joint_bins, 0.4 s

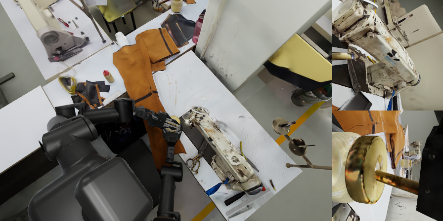R joints -4 -7 49 -70 -6 -16 1, 367 136 42, 66 73 -17, 75 -67 0, 87. L joints 20 40 -14 -120 0 -3 -28, 354 89 174, 55 -79 -28, -82 -44 -37, 11. Camera 213 -2 1038, 16 22 -96, 80 -60 0

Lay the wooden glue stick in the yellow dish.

128 128 128 128 128 128 128 111 131 127 135 122 149 134 123 0
